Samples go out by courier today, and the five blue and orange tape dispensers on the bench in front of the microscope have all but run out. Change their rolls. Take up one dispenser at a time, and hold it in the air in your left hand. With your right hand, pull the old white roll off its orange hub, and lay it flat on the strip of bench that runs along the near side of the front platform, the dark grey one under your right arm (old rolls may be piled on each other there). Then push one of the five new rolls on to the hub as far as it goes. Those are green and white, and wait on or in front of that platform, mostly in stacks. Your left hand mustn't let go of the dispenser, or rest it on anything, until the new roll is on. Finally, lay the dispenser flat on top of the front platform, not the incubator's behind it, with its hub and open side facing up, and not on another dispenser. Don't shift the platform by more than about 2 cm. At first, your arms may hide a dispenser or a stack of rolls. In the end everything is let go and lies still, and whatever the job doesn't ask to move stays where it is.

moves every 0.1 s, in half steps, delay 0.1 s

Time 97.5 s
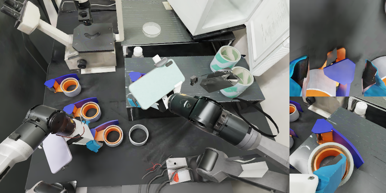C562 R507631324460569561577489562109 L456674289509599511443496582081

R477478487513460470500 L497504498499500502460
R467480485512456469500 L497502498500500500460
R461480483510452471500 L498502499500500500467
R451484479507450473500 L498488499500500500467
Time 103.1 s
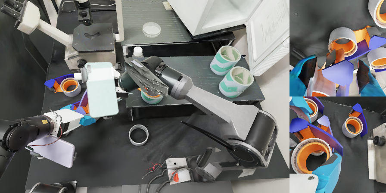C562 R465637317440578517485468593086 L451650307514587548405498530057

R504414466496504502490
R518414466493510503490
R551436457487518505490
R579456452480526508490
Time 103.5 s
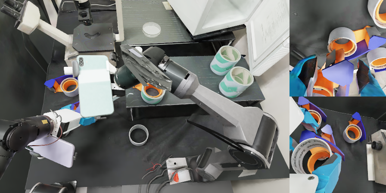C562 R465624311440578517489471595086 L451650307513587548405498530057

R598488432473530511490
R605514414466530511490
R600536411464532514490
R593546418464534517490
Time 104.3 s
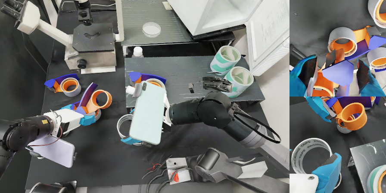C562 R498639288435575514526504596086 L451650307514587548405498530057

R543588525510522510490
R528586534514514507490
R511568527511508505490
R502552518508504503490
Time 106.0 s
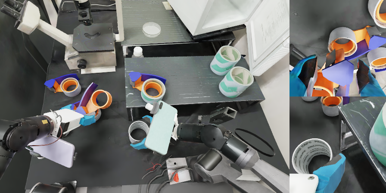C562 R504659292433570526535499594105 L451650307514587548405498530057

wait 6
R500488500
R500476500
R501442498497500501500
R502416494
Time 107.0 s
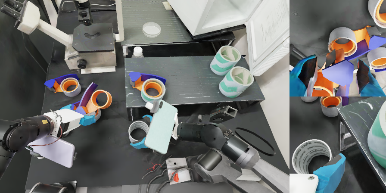C562 R504656293434570526536499593105 L451650307514587548405498530057

R524418483488514499508
R544428472480526498508
R576446482477546501500
R595456495479560502500
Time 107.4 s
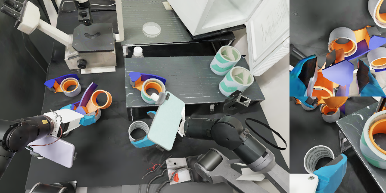C562 R508643291436572528547507588113 L451650307514587548405498530057

R614452528495570504500
R625442555511574502500
R633440572518574498500
R634438577522572496500
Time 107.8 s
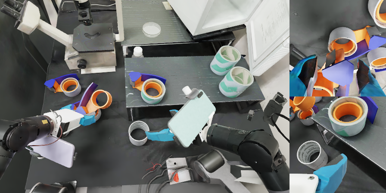C562 R527634298451569553578507563113 L451650307514587548405498530057

R639438576519572494500
R641440573516574494500
R648438570512576494500
R652438568507576493500
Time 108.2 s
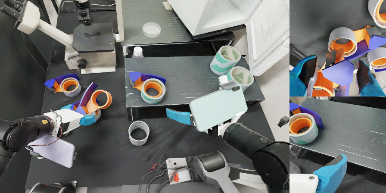C562 R549624310480564574596500526113 L451650307514587548405498530057

R651440563502574494500
R654440558501572496500
R655440553499570497500
R656438552500568500500
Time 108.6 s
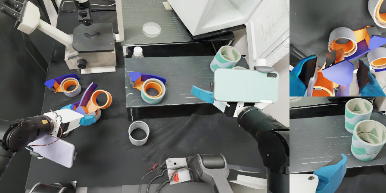C562 R573614321513564576599498485113 L451650307514587548405498530057

R641442546502560501500
R624444542504550501500
R592456529506536502500
R566464521506526499500
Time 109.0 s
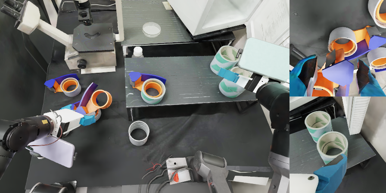C562 R593607328533565569590500457113 L451650307514587548405498530057

R536478511506514499500
R518484505504508498500
R511488502
R508488503
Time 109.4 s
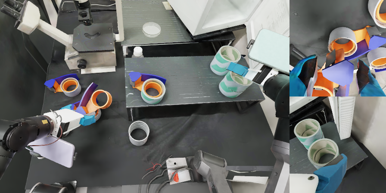C562 R597606329537564567587500451113 L451650307514587548405498530057

R508488503
R506488502
R504492501
R504494501
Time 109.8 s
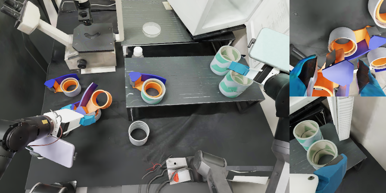C562 R597605329538564567587500451113 L451650307514587548405498530057

R502496501
hold
hold
hold
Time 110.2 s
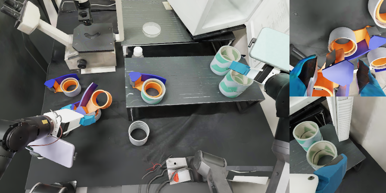C562 R598604329538563567587500451113 L451650307514587548405498530057

hold
R504510505
R506518509
R514546522
R518572530
R518582534
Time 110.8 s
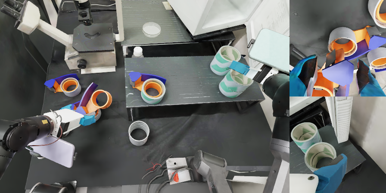C562 R600609332540562568587499450113 L451650307514587548405498530057

R515578535
R511558527
R508542520
R505526511
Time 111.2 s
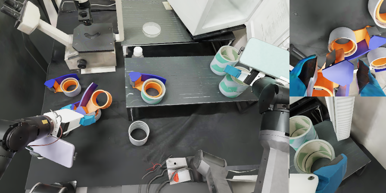C562 R602620337539564567587499451113 L451650307514587548405498530057

R501516503
R498510499
R498510499
R497512498
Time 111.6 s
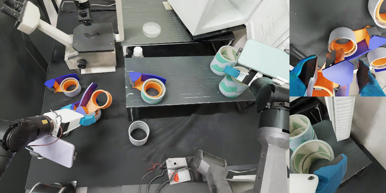C562 R603620338539563567587499451113 L451650307514587548405498530057

R497512498
R497510498501498503460
R498506499501498503460
R498500499500498500463
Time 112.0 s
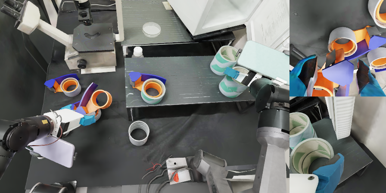C562 R603622338538564567587500451095 L451650307514587548405498530057

R498500499500500500467
R498500499500500500467
R498500499502502501467
R498488499
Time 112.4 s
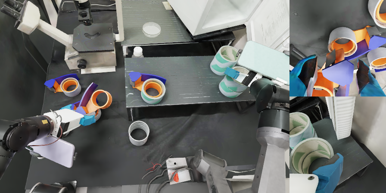C562 R603622338538564567587500451095 L451650307514587548405498530057

R500476500
R499448497
R499424497499498497490
R477422487498486492490
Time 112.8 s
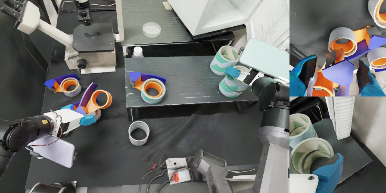C562 R603617337538565566587501450095 L451650307514587548405498530057

R452436474495474487490
R411464460490452479490
R379480450489436473490
R354486455493422471490
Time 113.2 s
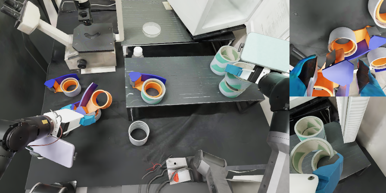C562 R591610332529565571595490470095 L451650307514587548405498530057

R342492462498416472490
R338494471501414477490
R336490477505416482490
R338486478505416486490
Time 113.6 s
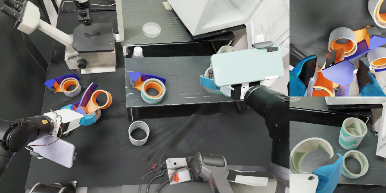C562 R565609326501563578596477518095 L451650307514587548405498530057

R339486477506416487490
R338488474505414486490
R337488473503414485490
R336492470503414485490
